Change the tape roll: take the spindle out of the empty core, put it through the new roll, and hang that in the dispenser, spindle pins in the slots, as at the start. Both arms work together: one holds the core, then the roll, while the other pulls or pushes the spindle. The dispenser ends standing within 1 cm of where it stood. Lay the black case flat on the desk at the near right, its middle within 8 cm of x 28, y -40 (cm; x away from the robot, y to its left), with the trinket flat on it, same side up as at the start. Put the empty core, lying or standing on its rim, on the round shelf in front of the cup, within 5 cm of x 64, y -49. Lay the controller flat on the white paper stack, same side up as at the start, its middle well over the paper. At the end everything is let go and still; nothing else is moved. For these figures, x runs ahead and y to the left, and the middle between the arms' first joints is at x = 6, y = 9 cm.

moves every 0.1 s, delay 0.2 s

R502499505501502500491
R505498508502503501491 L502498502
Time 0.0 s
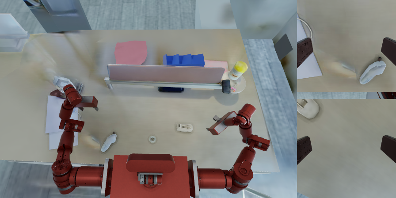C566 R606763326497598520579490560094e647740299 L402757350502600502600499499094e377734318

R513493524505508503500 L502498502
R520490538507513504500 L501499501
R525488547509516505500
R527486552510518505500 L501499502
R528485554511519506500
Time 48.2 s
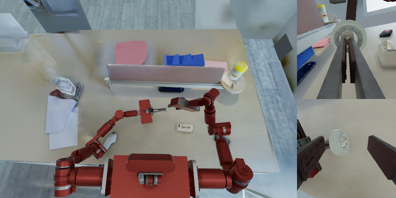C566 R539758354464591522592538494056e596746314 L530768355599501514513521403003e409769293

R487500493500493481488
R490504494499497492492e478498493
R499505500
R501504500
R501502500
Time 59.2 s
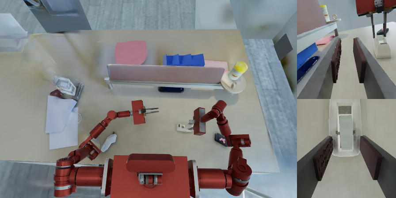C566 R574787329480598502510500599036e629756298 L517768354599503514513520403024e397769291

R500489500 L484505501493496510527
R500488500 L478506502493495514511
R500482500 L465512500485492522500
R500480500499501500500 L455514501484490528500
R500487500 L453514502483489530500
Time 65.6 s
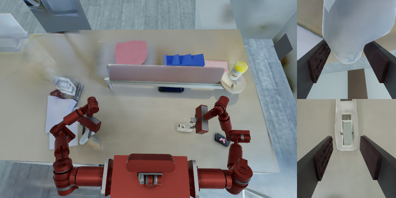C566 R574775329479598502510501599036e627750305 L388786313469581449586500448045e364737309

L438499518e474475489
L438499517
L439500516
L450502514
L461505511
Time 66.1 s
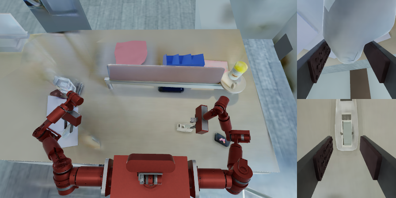C566 R574775329479598502510501599036e627750305 L355786323470581449586500449045e350726303

L478512506499500500490
L491517502
L496516501
L497514501
L498509500
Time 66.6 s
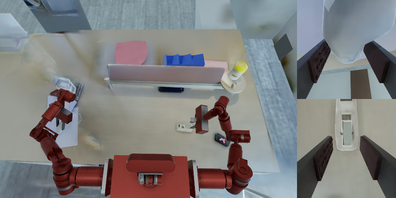C566 R574775329479598502510501599036e627750305 L340791327470581449587500450045e349723302

L499504500
hold
hold
hold
hold
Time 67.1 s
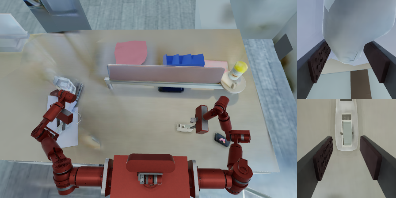C566 R574775329479598502510501599036e627750305 L339795328470581449587500450045e349724302

L500500500500501500531
L500500500500501500531
L500501500500500500517
hold
hold
hold
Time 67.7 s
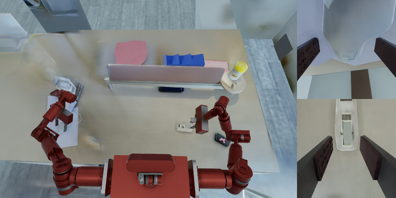C566 R574775329479598502510501599036e627750305 L339795328470581449586500449075e349724303

L501496501
L503492503
L504482506
L505473508
L504471509
L504472508
L503481505
L502490503
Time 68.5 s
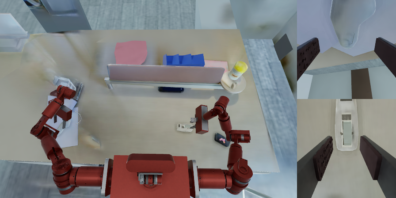C566 R574775329479598502510501599036e627750305 L341783331469580449586500449075e350720305

L501496502
hold
hold
hold
hold
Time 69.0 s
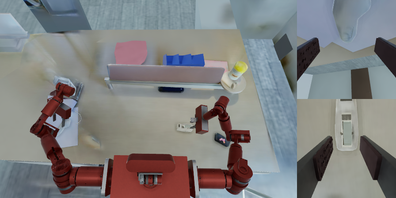C566 R574775329479598502510501599036e627750305 L342779332470580449586500449075e351718307

hold
hold
hold
hold
hold
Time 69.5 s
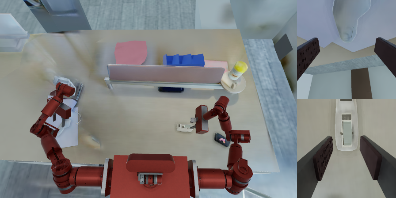C566 R574775329479598502510501599036e627750305 L342779332470580449586500449075e351718307

hold
hold
hold
hold
hold
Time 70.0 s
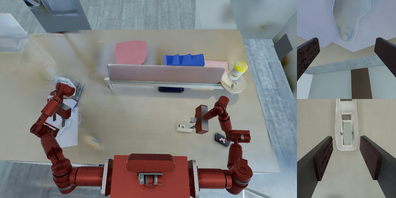C566 R574775329479598502510501599036e627750305 L342779332470580449586500449075e351718307

done
